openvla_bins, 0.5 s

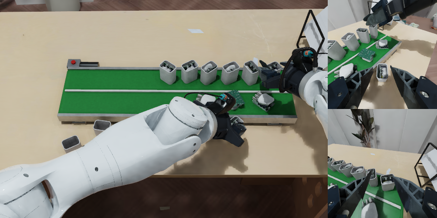R 277 -115 986, -29 -37 88, 95 -23 22, 51. L 168 30 942, 57 -3 82, 66 61 -43, 42. Camera 869, -2 -57 -82

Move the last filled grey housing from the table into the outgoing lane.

128 128 128 128 128 128 164 132 140 150 128 128 128 137
